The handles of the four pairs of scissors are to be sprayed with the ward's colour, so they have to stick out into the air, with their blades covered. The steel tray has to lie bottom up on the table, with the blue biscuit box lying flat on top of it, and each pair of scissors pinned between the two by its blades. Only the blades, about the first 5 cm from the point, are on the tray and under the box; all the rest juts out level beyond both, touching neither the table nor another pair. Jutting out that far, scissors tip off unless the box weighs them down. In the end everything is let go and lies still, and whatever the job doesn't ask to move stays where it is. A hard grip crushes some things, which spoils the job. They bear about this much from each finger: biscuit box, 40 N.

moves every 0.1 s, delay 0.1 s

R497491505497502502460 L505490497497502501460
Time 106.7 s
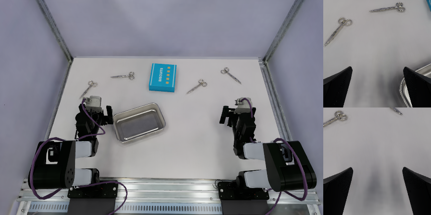C557 R587713388516531594599495485084 L437711388506525597599507492084

R493482510495503505460 L510481494495505502460
R486477522491507509462 L521475489490510505466
R481472533490510512489 L529473488488514508492
R478486535484514513493 L535488482482517510495
R480503531479517513500 L535505476477518512500
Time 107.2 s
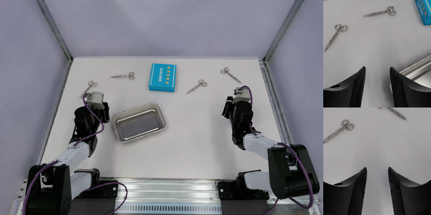C557 R582706395517538591598501482035 L442702386512529595598510484039

R481513528477520512500 L533513472476518513500
R482514527478521511500 L531510473478518514500
R482511528480523508500 L529505474481518514500
R482509529482524506500 L527501477484517514500
R488507518486519504500 L518500483488512511500
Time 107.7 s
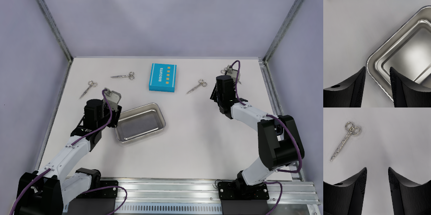C557 R572708410525561575592507463035 L455705376527555579590516458038

R488507517488519502500 L516502485489511511500
R489507517489519500500 L515503485490511512500
R486503523491518499500 L516499488492511511500
R483506525492518498500 L517497489493512510500
R484509522492518497500 L516497490493512510500
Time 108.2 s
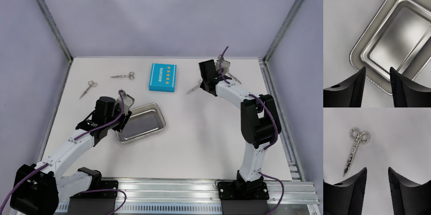C557 R564712421535572560584505445035 L462707368531569565580519442038

R484508525493519496500 L517497489493512510500
R484514524494518495500 L518498489493513511500
R486518520494517494500 L517498488493513511500
R488522518495516493500 L516499489493513511500
R495514508496512494500 L510497493496509508500
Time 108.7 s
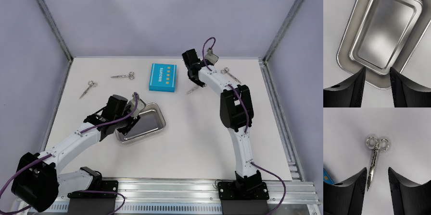C557 R554718435544575549573501432035 L469709363532579553567521429038

R502506497496508494500 L514498491495511509500
R509496488497506494500 L519499490495514511500
R508487494500504495500 L527500489494517512500
R506487498502503496500 L526502489494517512500
R504487499502503496500 L519501491496514510500
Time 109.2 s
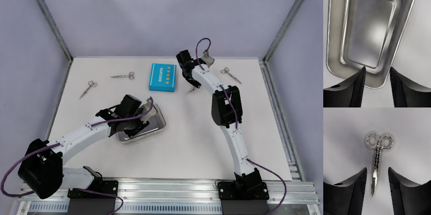C557 R552724435549577541568496427035 L476711358530587540551521417038

R503488500502502497500 L513502494497511508500
R501491500502501498500 L510501496499509506500
R500498499 L510501498499507505500
R500501498 L510500499500507504500
R500502498 L510499500500506504500
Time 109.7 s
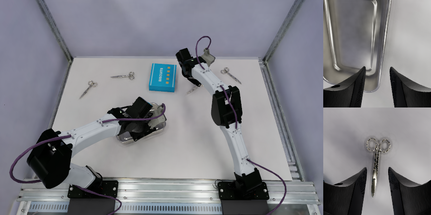C557 R553720436552574542566496425035 L480714355526591532539521410038

R501502498 L510499501500506503500
R501502498 L510499501500506503500
L509498501500505503500
L508496501501504502500
R499497502 L506494502501503501500
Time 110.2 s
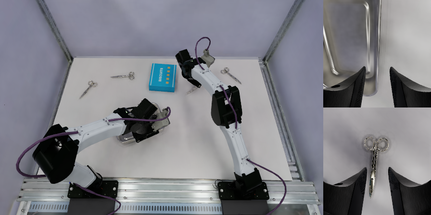C557 R554722435553574541566494425035 L482717354524593529533520408038

R499496502 L504493502
R499495502 L504493503
R499496502 L504493503
R499496502 L504493503
R499496502 L503494502
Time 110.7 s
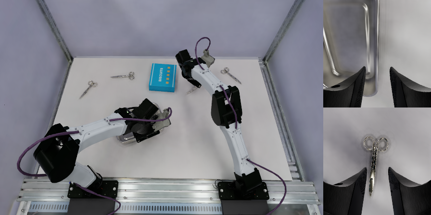C557 R554722435553574541566494425035 L482716354524593529532521408038

R499496502 L501497500
R499496501
R499497501
R499498501
hold
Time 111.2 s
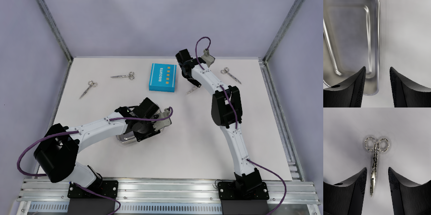C557 R553721435553574542566495425035 L483715354524593529531521407038

hold
R500506503
R501513506
R501520509
R502528509499499500500
R502533507 L502514505
R503538504497498499500 L503529510
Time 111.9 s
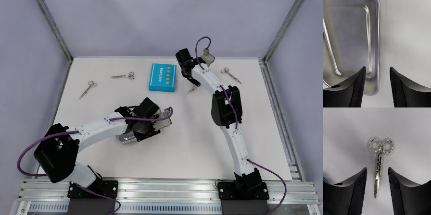C557 R552720438551573545566499425035 L483715354524593529531521407038

R504541500495499498500 L504534512
R505544497493499498500 L501537508
R505540498494499498500 L498534504
R505541497494499498500 L498528504502499498500
R506544494492499498500 L497523504
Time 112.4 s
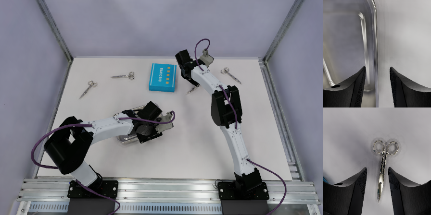C557 R552723439551573547567501426035 L484726356523593528529521407038

R506545492491499498500 L497515504502499498462
R506544492491499498500 L497510503501499498462
R506546491491499498500 L496507501501499499477
R506547491491499498500 L495507499
R506543492491500498465 L498500499498498498495
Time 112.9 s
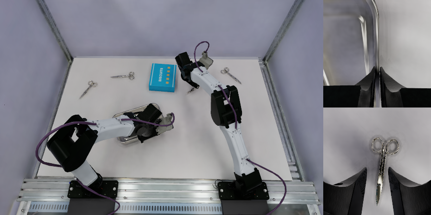C557 R552727438550573546568500426035 L485729357524593530530522407005

R506539493492500498465 L500493498495497498495
R506535493492500498478 L509481496489495495495
R506531494493500498500 L518470494483493493495
R506530495494500498500 L527463492478490490495
R506529495494500498500 L530461490475489488495
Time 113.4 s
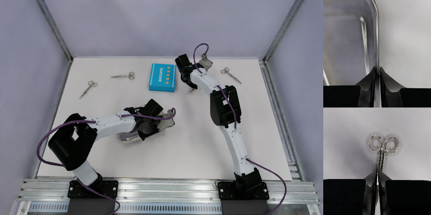C557 R552730438550574544568498427000 L488724357526594523533514407005

R505512499497500499500 L528464486472488488495
R503494502500500500500 L525467484470488488495
R503484504503500501500 L525468483470488487495
R502474507505500501500 L526467483470488486495
R507465502504501501500 L527466484470488484495
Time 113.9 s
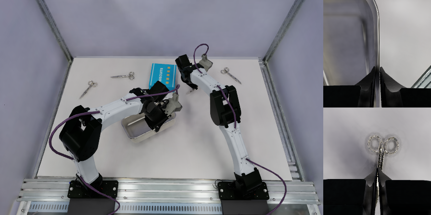C557 R553731438551574544568497426000 L500711358538593502544484412005

R511456498504502501500 L528466486470488483495
R520450491504504501500 L526468488472489483495
R529445484504505501500 L524469489474490483495
R531448480504506501500 L521471489477491485495
R535455478504507501500 L521472490478492484495
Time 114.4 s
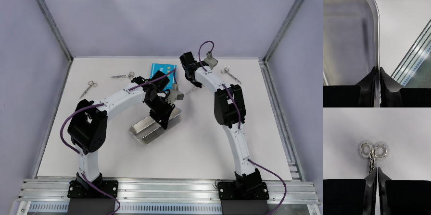C557 R559724435552574542565497424000 L509703358552584484550454426005

R535464477504507501500 L521472492479492484495
R536472475503508500500 L521472493479492483495
R525475486505506501500 L523470496478491480495
R512475497507504502500 L526468499477490477495
R502478502508502502500 L528468500477490474495
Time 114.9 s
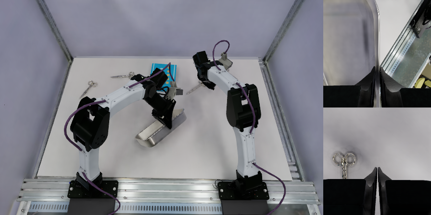C557 R572718426556575536559494420000 L514698357564572475550435443005

R498480502507501501500 L527470500476490472495
R498481501506501501500 L525475497475491472495
R498479501506501501500 L523475497475491471495
R498480502506501501500 L522471499477492470495
R498485501504501501500 L520469501480492470495
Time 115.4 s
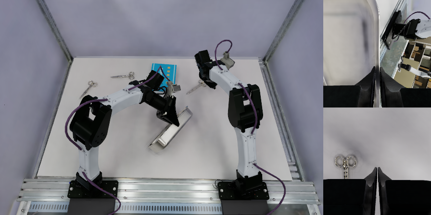C557 R573716427556574538558497419000 L522695360584548473539414467006

R499494500 L517471501482491472495
R499502499 L516473502484490473495
R499505499 L515477502485489473495
R500505499 L514481502485490473495
R500505499 L511483501488493477495
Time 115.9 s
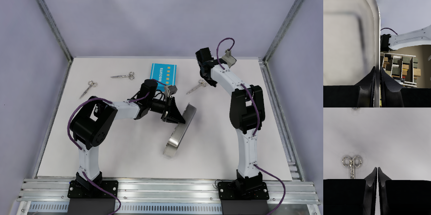C557 R572712427555573540558502418000 L527692363596518481516402488006

R501505499 L508488497490495481495
R502504499 L505492494492496486495
R501505499 L503496493493498490495
R501505499 L503500494494498492495
R501504499 L502503495494498493495
